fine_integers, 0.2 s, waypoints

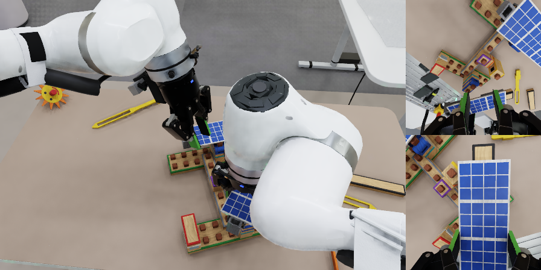R 318 -95 152, 11 -6 -99, -37 -93 2, 72. L 424 13 224, -16 -31 -94, 89 -46 0, 40. Camera 7 -29 738, 63 5 -77, 8 -100 0
31796,-9460,15193,30409,-5773,1810,7198,42361,1289,22377,24967,15233,-4481,3993

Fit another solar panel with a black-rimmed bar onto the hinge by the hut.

31420,-9166,14908,29565,-8200,1912,3201,42368,1284,22377,24958,15248,-4487,4051
